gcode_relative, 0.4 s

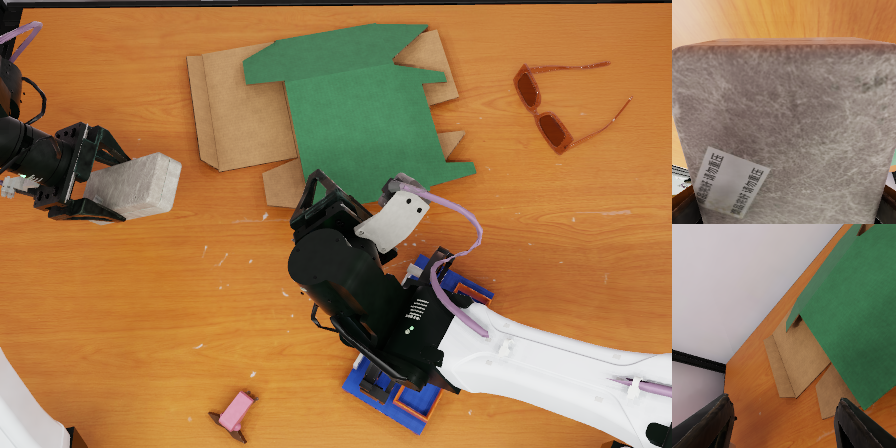R 317 11 187, 92 19 -35, -18 -59 -78, 54. L 358 281 108, -2 -62 -79, 99 -13 7, 65. Camera -7 -6 850, 40 2 -92, 0 -100 -2

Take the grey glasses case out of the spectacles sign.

T1 G91 G1 X15.7 Y-45.3 Z5.1 A1.5 B5.7 C0.1 S49.5
T2 G91 G1 X-12.1 Y4.5 Z-1.0 A4.0 B-2.4 C-6.6 S24.7
